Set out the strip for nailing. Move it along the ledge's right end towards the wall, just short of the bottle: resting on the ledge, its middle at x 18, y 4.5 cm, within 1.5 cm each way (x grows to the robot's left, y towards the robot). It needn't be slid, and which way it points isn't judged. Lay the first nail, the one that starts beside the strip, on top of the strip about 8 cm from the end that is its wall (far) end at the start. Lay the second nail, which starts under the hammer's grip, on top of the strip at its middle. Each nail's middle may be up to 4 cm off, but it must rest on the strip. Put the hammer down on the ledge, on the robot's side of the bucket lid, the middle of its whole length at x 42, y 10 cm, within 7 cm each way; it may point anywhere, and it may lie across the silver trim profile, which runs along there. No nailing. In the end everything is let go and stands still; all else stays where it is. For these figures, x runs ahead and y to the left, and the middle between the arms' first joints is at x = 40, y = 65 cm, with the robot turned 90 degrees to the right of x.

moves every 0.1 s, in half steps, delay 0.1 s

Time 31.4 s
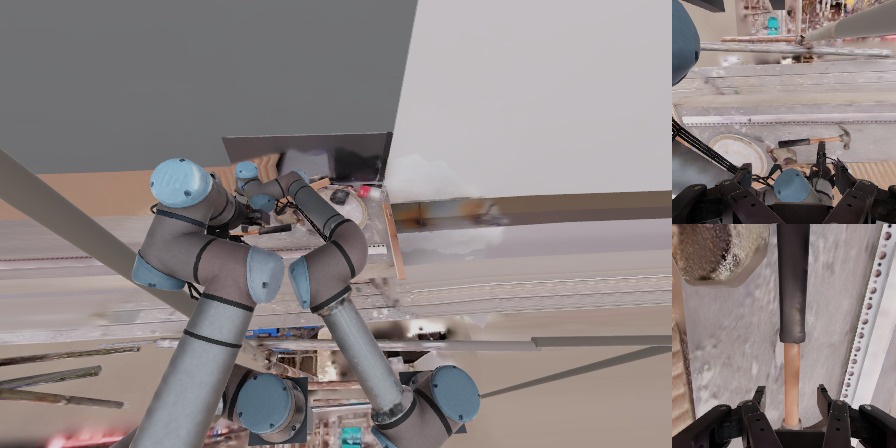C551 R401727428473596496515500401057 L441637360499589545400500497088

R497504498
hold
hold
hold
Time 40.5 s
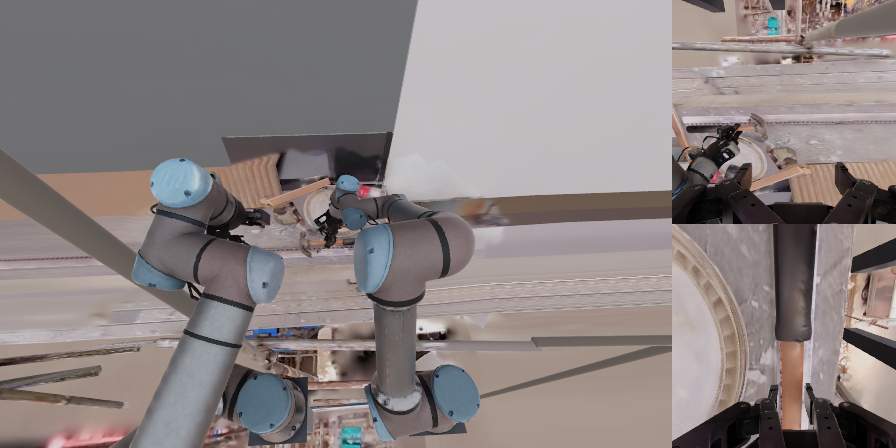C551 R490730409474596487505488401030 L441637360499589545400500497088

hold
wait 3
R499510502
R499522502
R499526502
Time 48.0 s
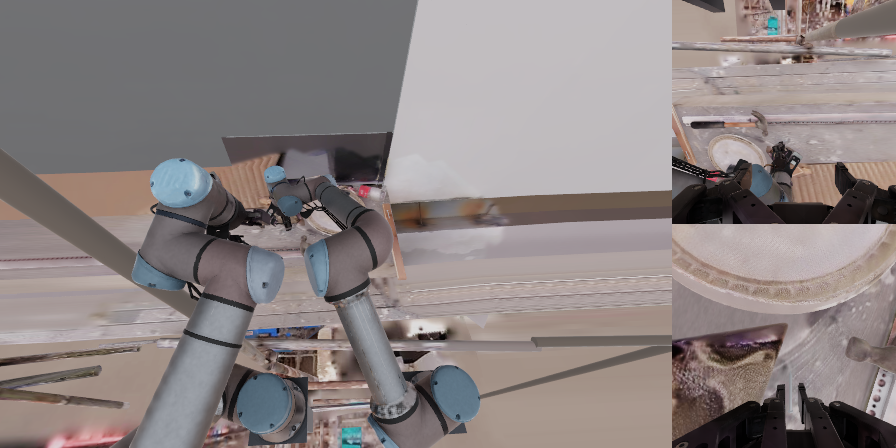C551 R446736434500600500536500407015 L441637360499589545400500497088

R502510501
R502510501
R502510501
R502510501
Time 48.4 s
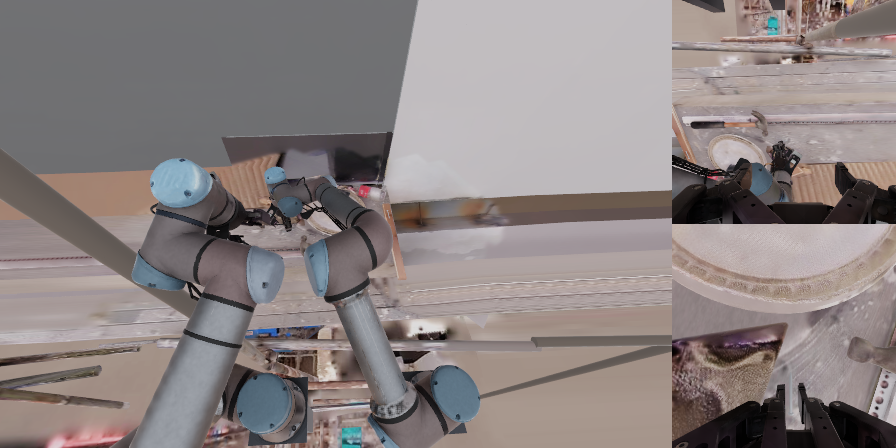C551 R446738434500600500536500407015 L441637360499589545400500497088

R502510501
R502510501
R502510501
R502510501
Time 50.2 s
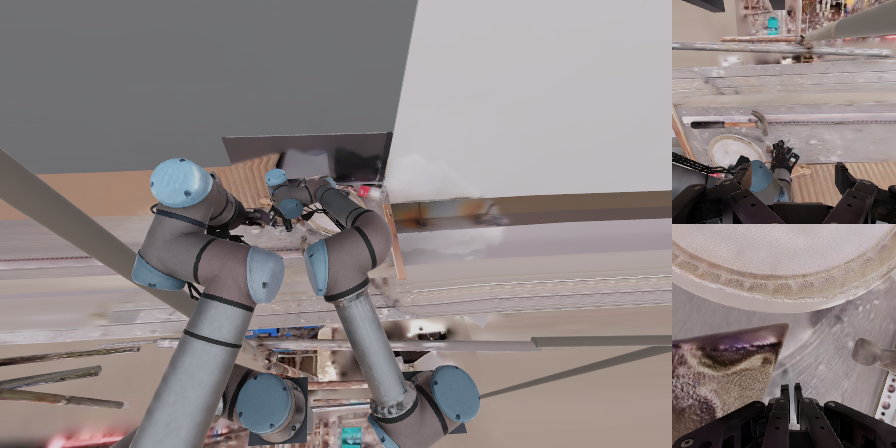C551 R446740434500600500535500406005 L441637360499589545400500497088

hold
R501486498
R499472497
R503452492
R504432490
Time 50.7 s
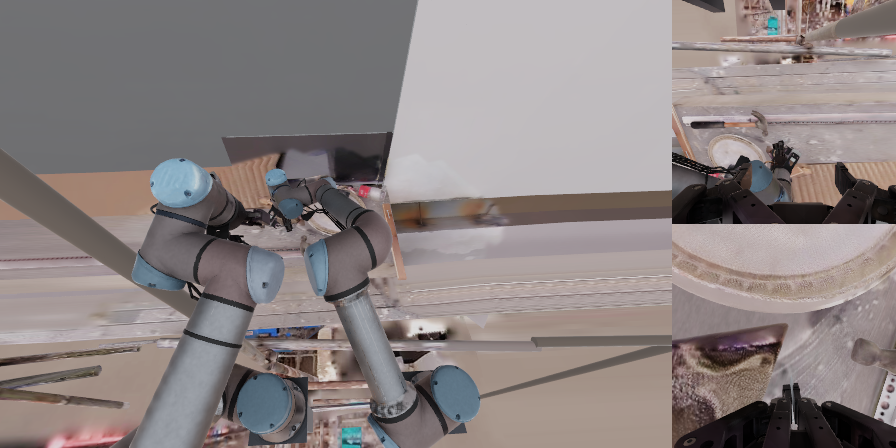C551 R446740434500600499535499406003 L441637360499589545400500497088

R506414483
R511406476
R516396463
R521390452
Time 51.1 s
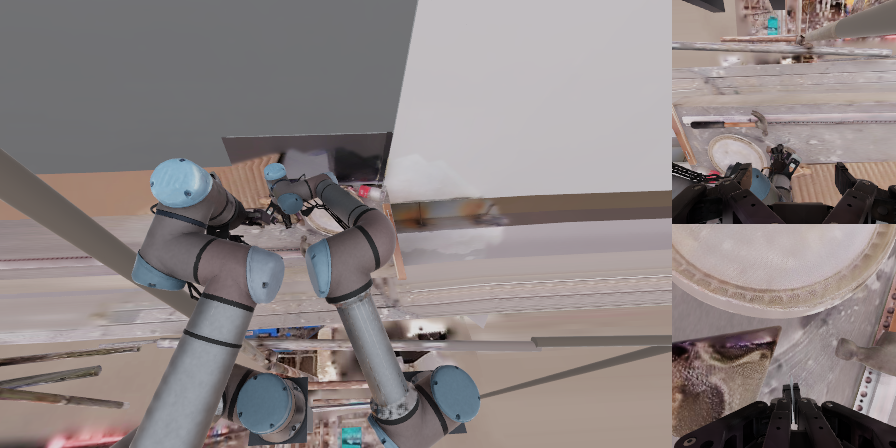C551 R447731432500600500535499406003 L441637360499589545400500497088

R519414460
R514438471
R508462484
R504478490
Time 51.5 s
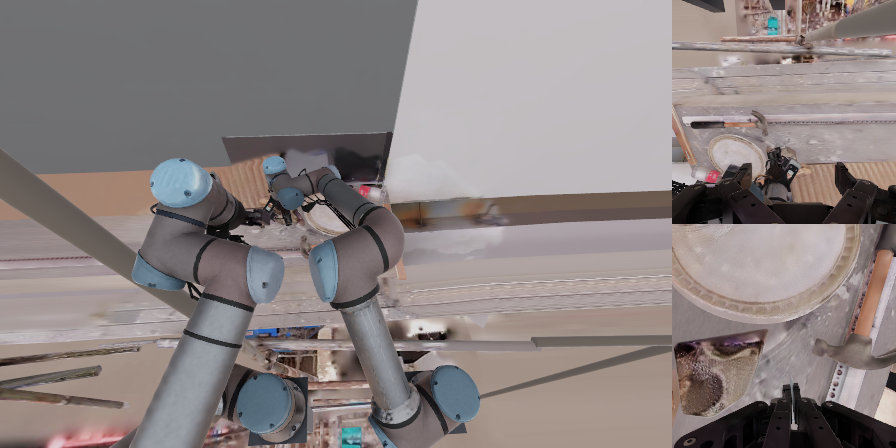C551 R449721427500600500535500406003 L441637360499589545400500497088

R500486496
R501492498
R501494498
hold
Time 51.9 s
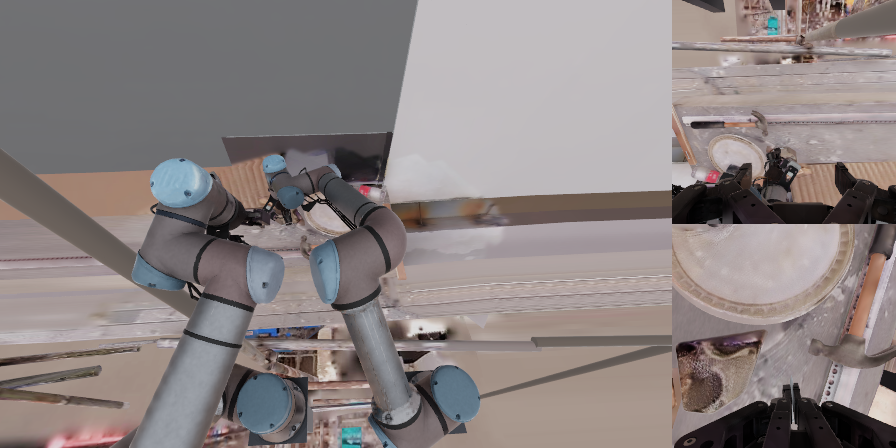C551 R449719426500600500535500406003 L441637360499589545400500497088

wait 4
R507502504500502500496
R529504514500512500496
R564506526500528500496
R607510540500548500496
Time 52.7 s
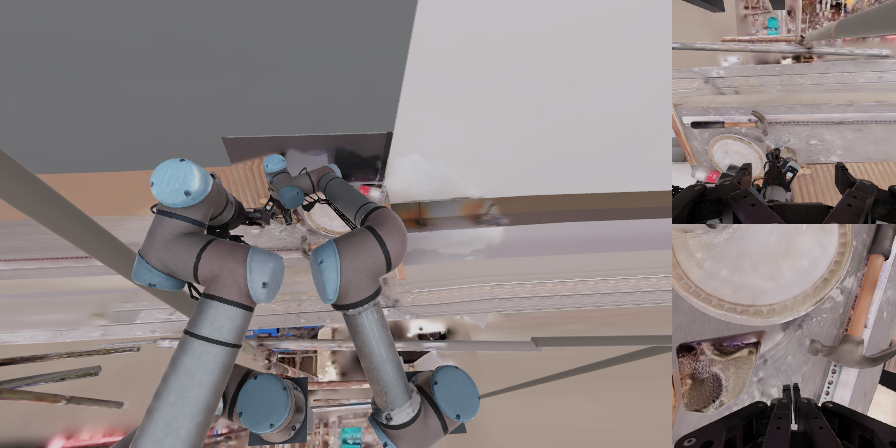C551 R450719427500600500534500406003 L441637360499589545400500497088

R652512552500568500496
R695516555500586500496
R731520555500602500496
R761524548500614500496
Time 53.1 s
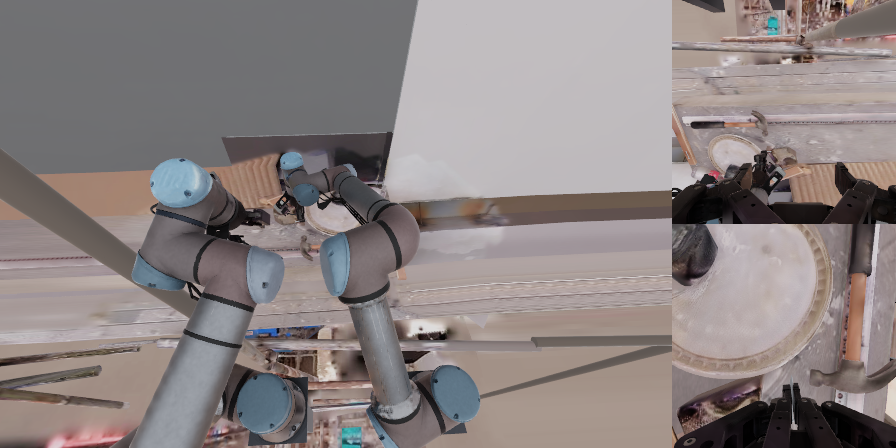C551 R466720432500600500510500400003 L441637360499589545400500497088

R709518533500592500496
R722520523500598500496
R734522509500606500496
R760526495500618500496
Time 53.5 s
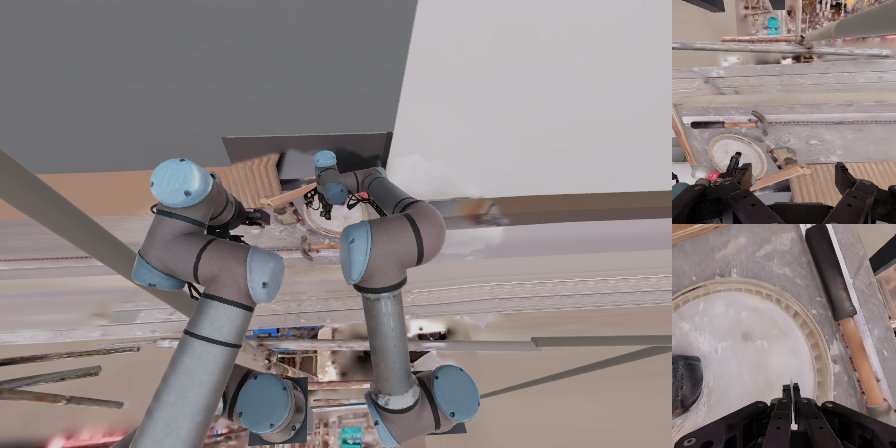C551 R494723437500600500468500405003 L441637360499589545400500497088

R708522490500596500496
R714524477500600500496
R713524463500602500496
R721526451500608500496
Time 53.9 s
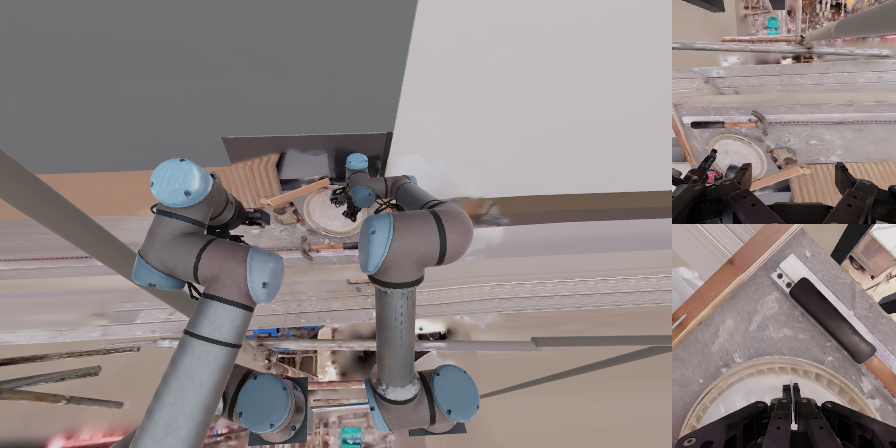C551 R521725436500600500431500428003 L441637360499589545400500497088

R720526441500610500496
R704524433500606500496
R677522435500594500496
R642518441500578500496
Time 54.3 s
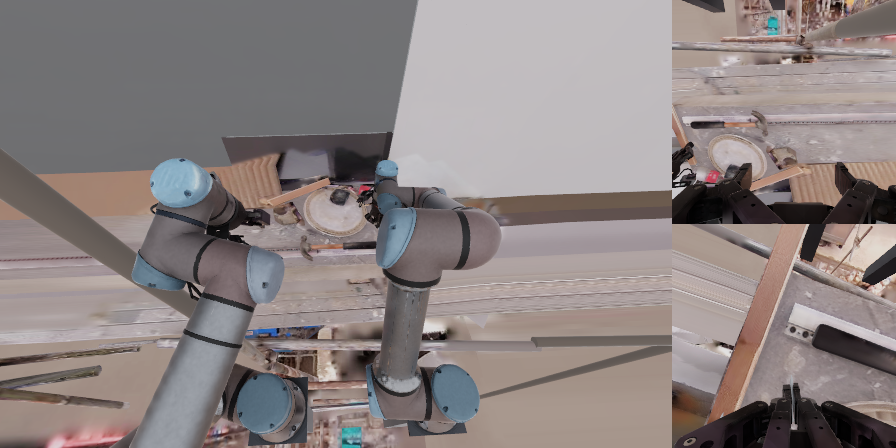C551 R547728430500600500406500465003 L441637360499589545400500497088

R603514454500556500496
R565510468500536500496
R538506481500520500496
R520502491500512500496
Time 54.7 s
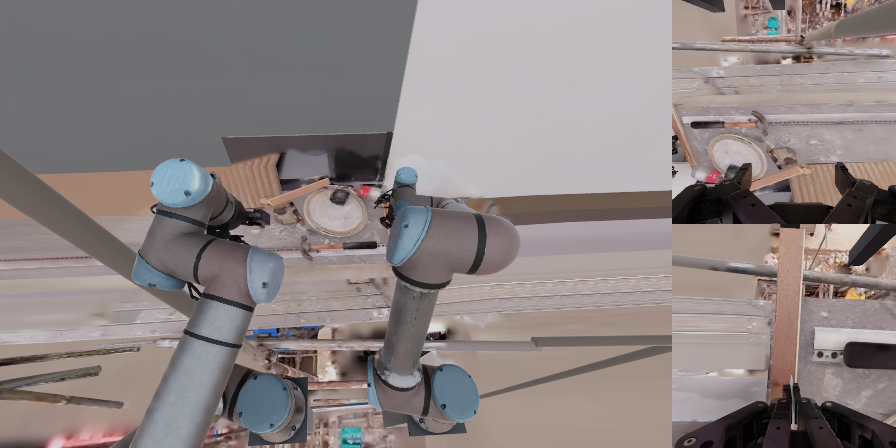C551 R561730424500600500400500490003 L441637360499589545400500497088

R509502496
R506500499
hold
hold
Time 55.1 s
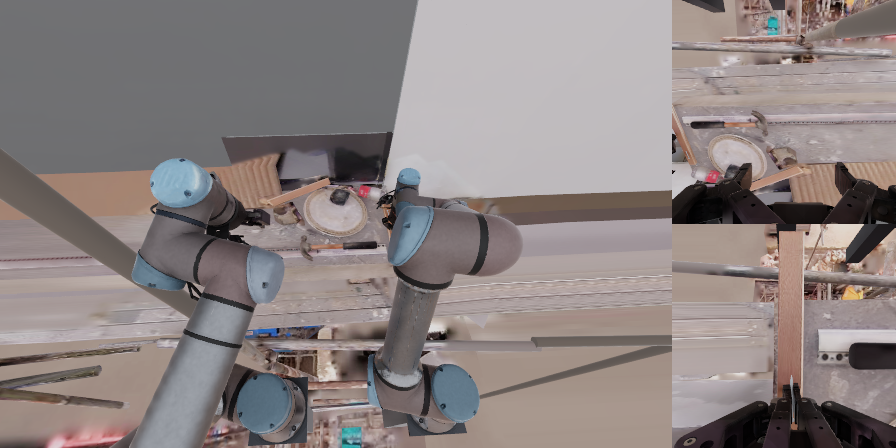C551 R562730423500600500400500494003 L441637360499589545400500497088

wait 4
R500512500
R500522500
R500530500
R501538498
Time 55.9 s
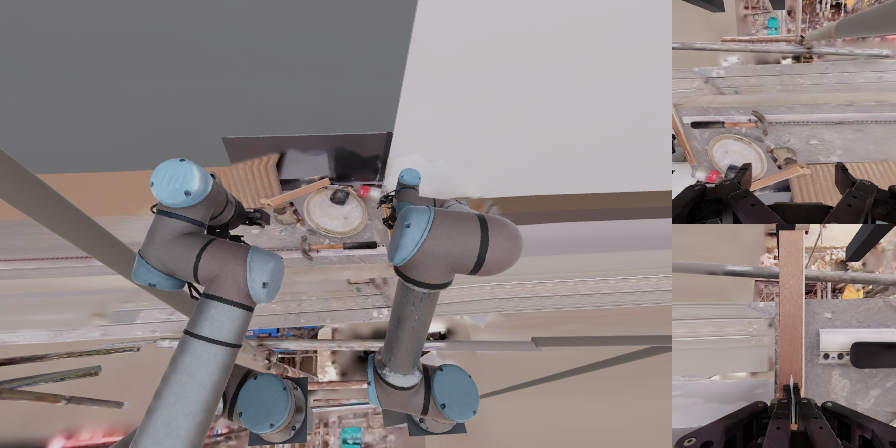C551 R563731423500600500400500495003 L441637360499589545400500497088

R501532498
R501524498
R500516500500498500514
R500510500500498500514
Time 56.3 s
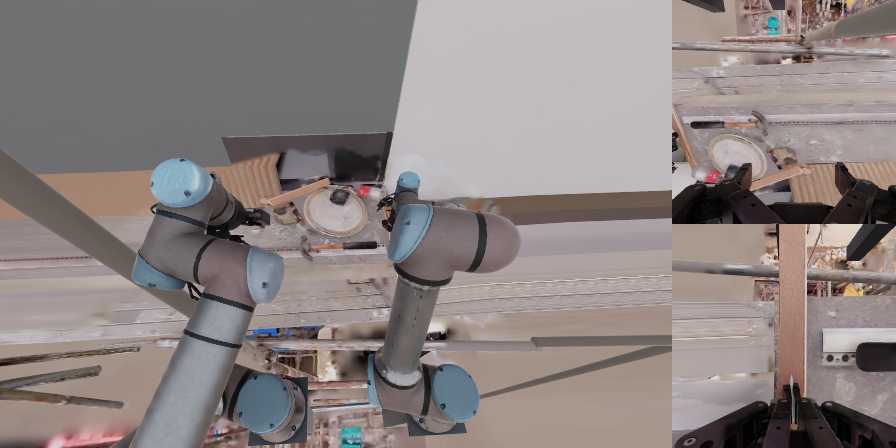C551 R563734423500600500400500495003 L441637360499589545400500497088

R500506500500498500514
R498504499500500500514
R498486499500500500509
R499470497
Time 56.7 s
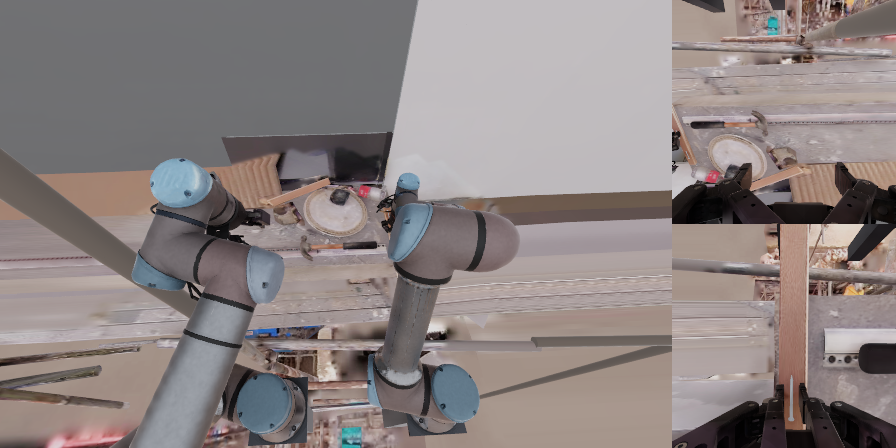C551 R563736423500600500400500494017 L441637360499589545400500497088

R499448497
R500428496
R500412493500500500540
R502402489500500500540
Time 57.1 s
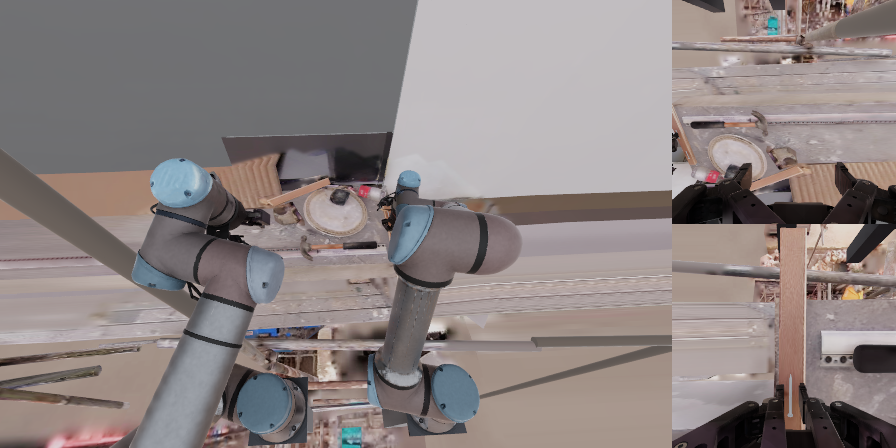C551 R563731423500600499400500494017 L441637360499589545400500497088

R501392484500500500540
R501384479500500500540
R501376472500500500540
R503370466503500499540
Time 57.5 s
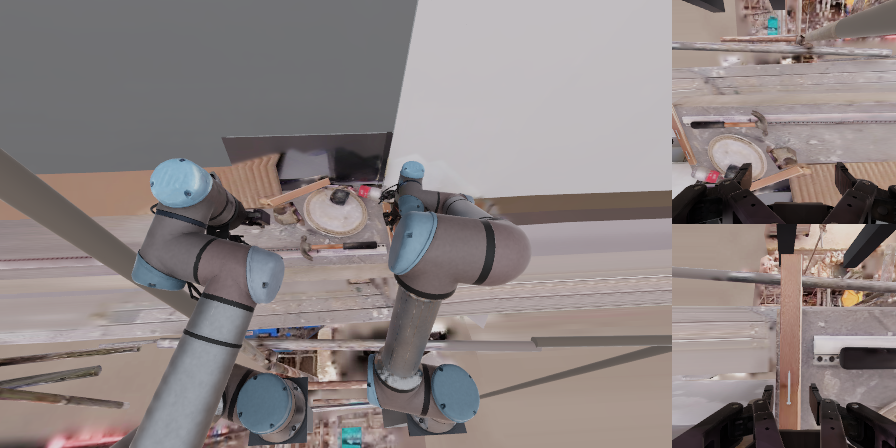C551 R563720421500600499400500494048 L441637360499589545400500497088

R501398472503500499531
R501428479503500499529
R500456488500500500524
R502474494500500500513
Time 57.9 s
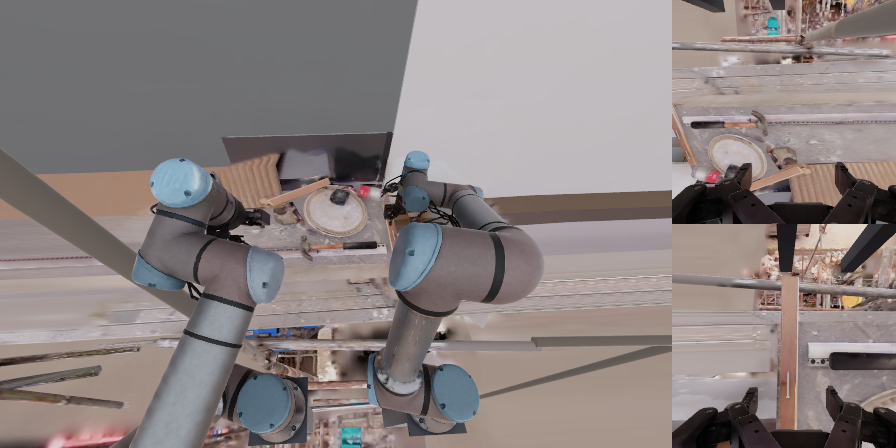C551 R563708417500600500400500494079 L441637360499589545400500497088

R501484498
R501490498
R500494500
hold
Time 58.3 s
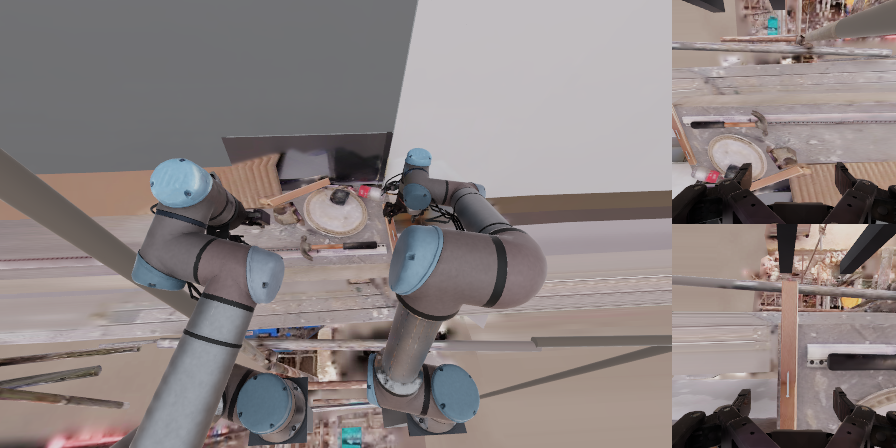C551 R563705417500600500400500494086 L441637360499589545400500497088

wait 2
R499504502
R500504500
hold
R500504500
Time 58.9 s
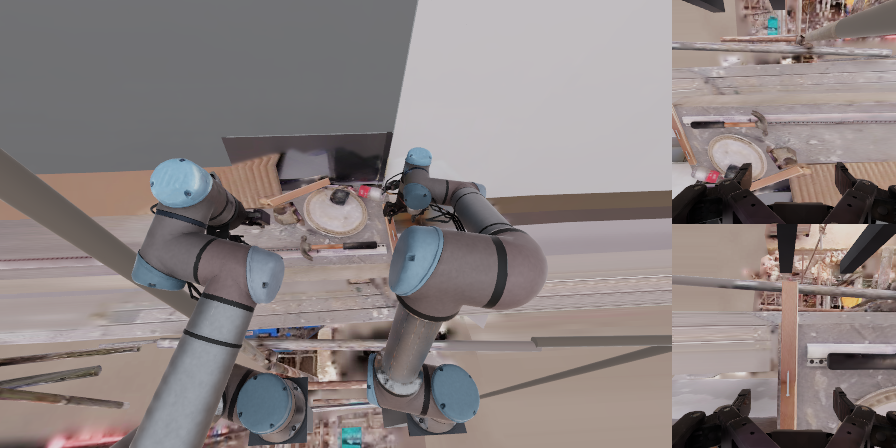C551 R563705417500600500400500494086 L441637360499589545400500497088

R500504500
hold
hold
hold
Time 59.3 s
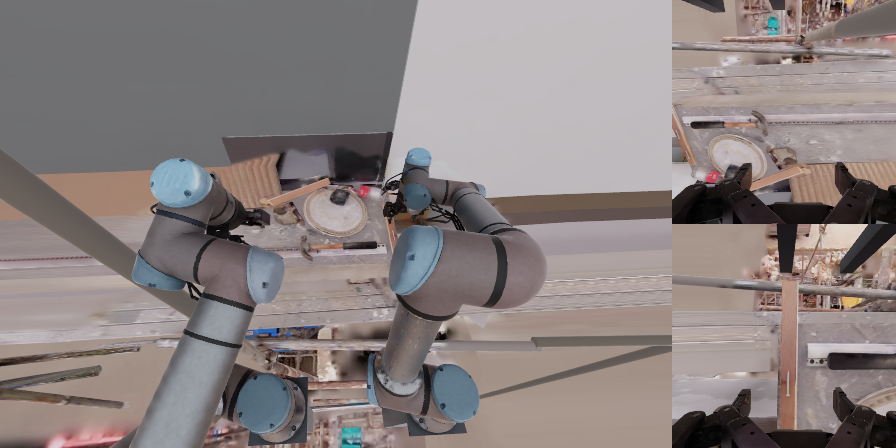C551 R563705417500600500400500494086 L441637360499589545400500497088

hold
hold
hold
hold
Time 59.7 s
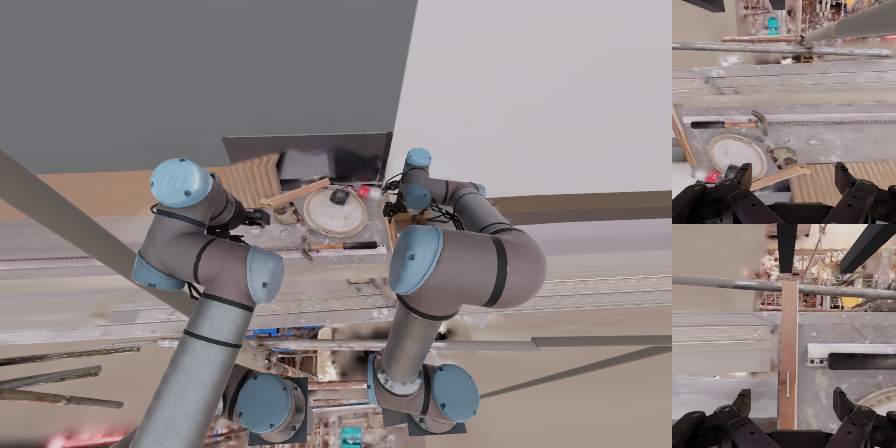C551 R563705417500600500400500494086 L441637360499589545400500497088

hold
hold
hold
hold
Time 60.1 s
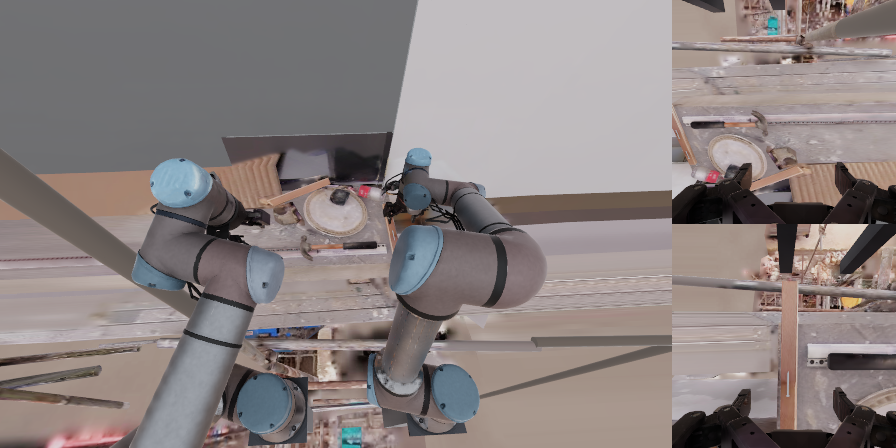C551 R563705417500600500400500494086 L441637360499589545400500497088

hold
hold
hold
hold
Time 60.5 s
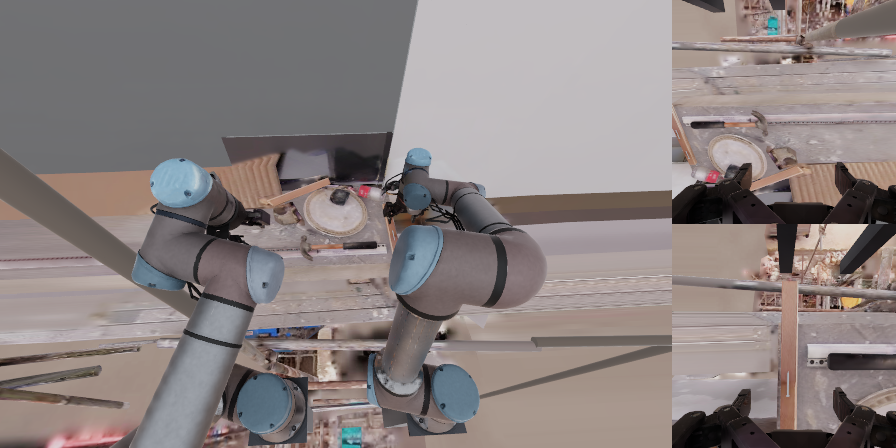C551 R563706417500600499400500494086 L441637360499589545400500497088

done
